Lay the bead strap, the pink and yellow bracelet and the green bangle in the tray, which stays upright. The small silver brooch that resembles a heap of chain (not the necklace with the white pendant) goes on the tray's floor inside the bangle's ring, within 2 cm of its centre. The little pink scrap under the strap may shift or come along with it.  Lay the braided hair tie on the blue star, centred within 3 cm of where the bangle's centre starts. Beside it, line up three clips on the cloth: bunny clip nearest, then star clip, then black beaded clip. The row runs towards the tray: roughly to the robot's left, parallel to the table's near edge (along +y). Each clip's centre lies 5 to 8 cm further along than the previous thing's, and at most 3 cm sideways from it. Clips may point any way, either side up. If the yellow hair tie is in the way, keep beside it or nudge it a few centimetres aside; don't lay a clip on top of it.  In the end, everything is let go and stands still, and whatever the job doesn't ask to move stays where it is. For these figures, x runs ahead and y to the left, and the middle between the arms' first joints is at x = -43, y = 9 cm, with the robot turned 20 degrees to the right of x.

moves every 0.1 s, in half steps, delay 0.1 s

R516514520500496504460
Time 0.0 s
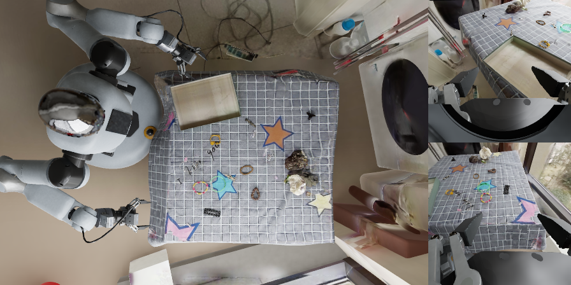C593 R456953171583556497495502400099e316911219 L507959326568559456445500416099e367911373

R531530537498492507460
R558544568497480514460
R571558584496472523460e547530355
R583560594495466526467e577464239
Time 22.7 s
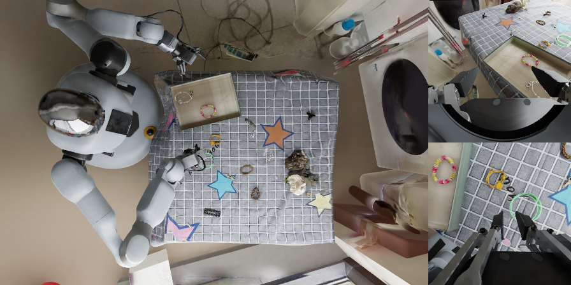C593 R506983235538591518542500409025e443868152 L507959326568559456445500416099e367911373

R500506494
hold
hold
R506522504
R514542508
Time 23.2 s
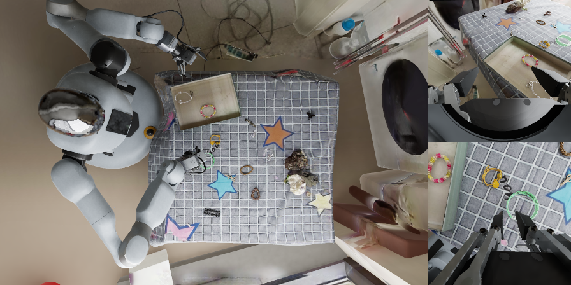C593 R507984233538591518541500409025e443868151 L507959326568559456445500416099e367911373

R516546507
R515540505
R512528504
R510522503
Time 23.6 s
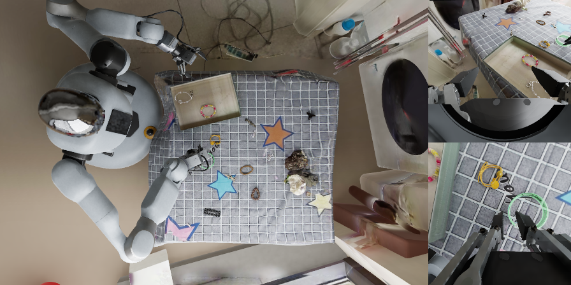C593 R510992235538591518541500409025e447873154 L507959326568559456445500416099e367911373

R507516502
R503512501
R501506502500500500476
R501502502500500500476
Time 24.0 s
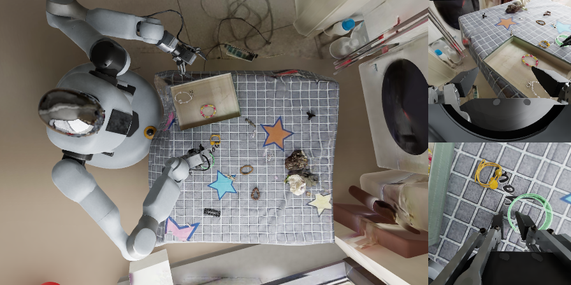C593 R511995235538591517541500409019e448874156 L507959326568559456445500416099e367911373

R501502502500500500486
hold
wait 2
R500488500
R500476500
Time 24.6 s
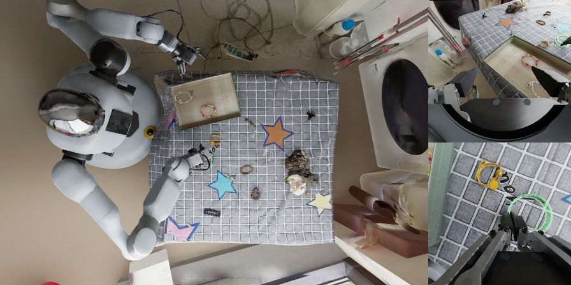C593 R511995235538591517541500409004e448874156 L507959326568559456445500416099e367911373

R502462499
R503454501
R503468503
R503486503
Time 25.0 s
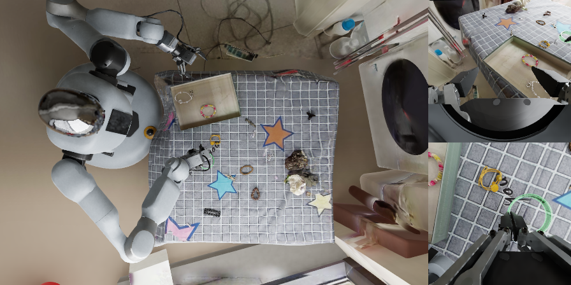C593 R511989235538591517541500409004e447871155 L507959326568559456445500416099e367911373

hold
hold
R491484521
R484472541500498500497
R471452575502492499497
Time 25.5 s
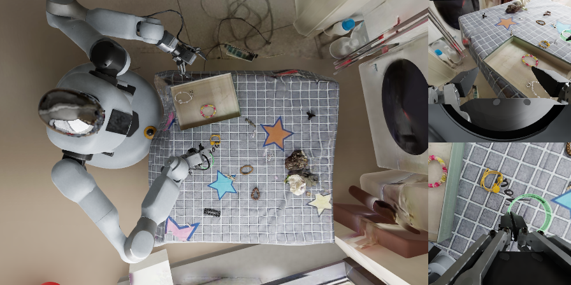C593 R510987237538591517541500409004e448870155 L507959326568559456445500416099e367911373

R464440591502492499497
R457438611502490499497
R457442615501490497497
R452456621501488497497e550522558
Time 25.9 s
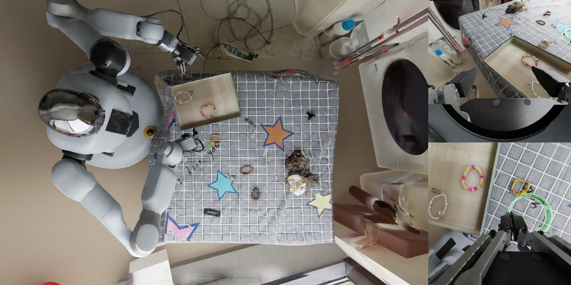C593 R502976255537591518545500411004e455869162 L507959326568559456445500416099e367911373

R449468625502488499497e551540566
R448510621503490501497
R455542612502492499497
R467570571e513598557
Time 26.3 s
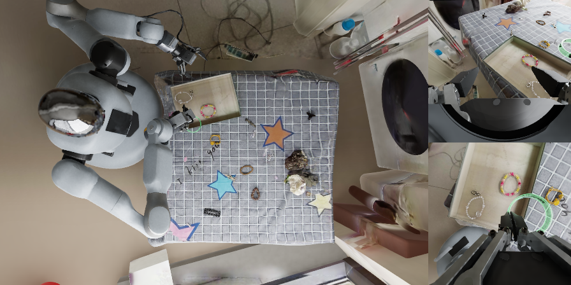C593 R493974280537591522551500414004e465877176 L507959326568559456445500416099e367911373

R481584539e489606528
R489572517
R495554508
R501536502e481544496
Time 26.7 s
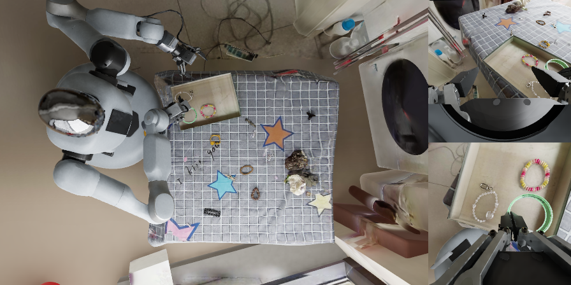C593 R489988288536591522552500415004e465894184 L507959326568559456445500416099e367911373

R498528501e477546492
R500520500
R504514499
R502508499500500500514
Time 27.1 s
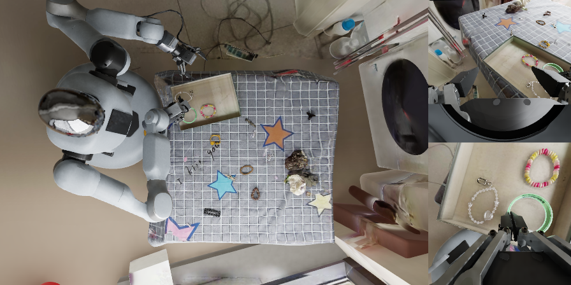C593 R489993288536591522552500415004e463900184 L507959326568559456445500416099e367911373

R499504498500498500512e491510493
R500502500500498500509e491510493
hold
hold
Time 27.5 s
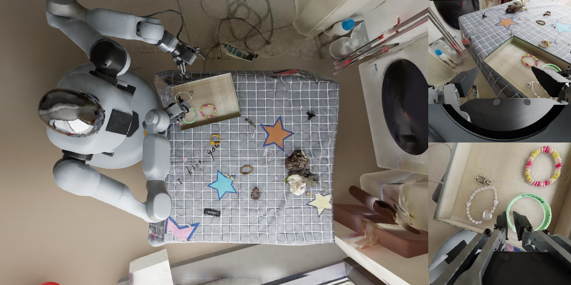C593 R489994288536591522553500415015e462901184 L507959326568559456445500416099e367911373

hold
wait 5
R500476489501500502513
R500452477501500502513
R505436440501508497509
